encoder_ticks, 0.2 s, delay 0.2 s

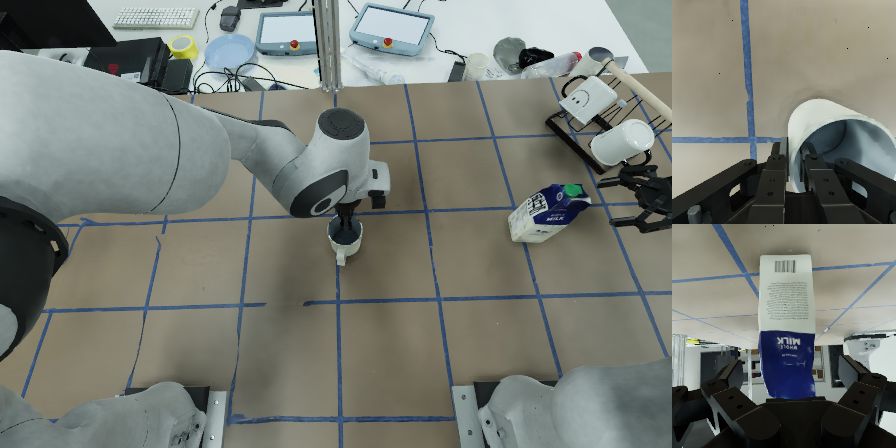R joints -28 40 -26 -104 50 74 -27, 407 -595 152, 6 92 -38, -100 6 1, 85. L joints -30 26 -13 -121 10 146 -5, 423 -26 94, 1 0 -100, -100 0 -1, 8. Camera 98 -24 780, 41 3 -91, -2 -100 -4
1734,2504,1756,867,2621,2895,1746,85,1711,2343,1899,669,2165,3713,1986,8

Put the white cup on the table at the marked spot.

1730,2504,1758,866,2622,2893,1745,85,1707,2346,1901,672,2167,3710,1984,0
